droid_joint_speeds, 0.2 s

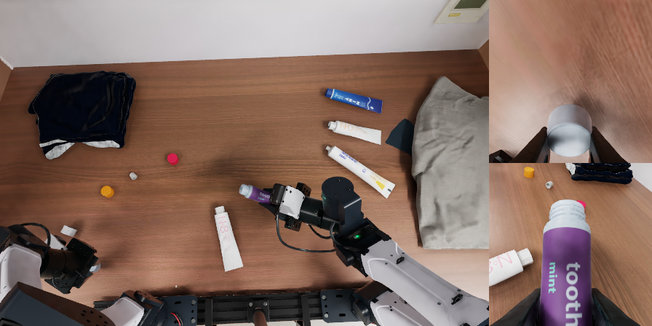R joints 25 68 18 21 -35 -30, 242 -27 129, 41 82 -39, 91 -35 20, 30. L joints 56 83 41 -51 1 -4, 110 408 37, -2 -7 -100, 87 -49 2, 28. Camera 72 27 796, 36 -1 -93, -4 -100 -1

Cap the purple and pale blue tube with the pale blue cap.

[0.14, 0.10, 0.09, 0.00, 0.14, 0.08, 0.88, -0.68, 0.30, 0.59, -0.64, 0.75, -0.99, 0.78]
